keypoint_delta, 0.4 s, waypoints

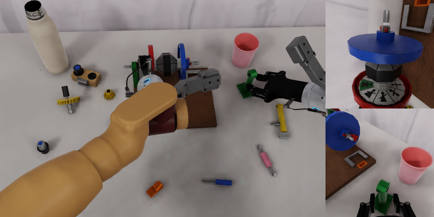R 233 727 509, -65 51 56, 66 0 76, 34. L -51 682 524, -19 56 81, 4 83 -56, 20. Camera 774, 0 86 51, 100 0 0

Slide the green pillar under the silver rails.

R495501503522500524478500474 L501499500499484512501517490
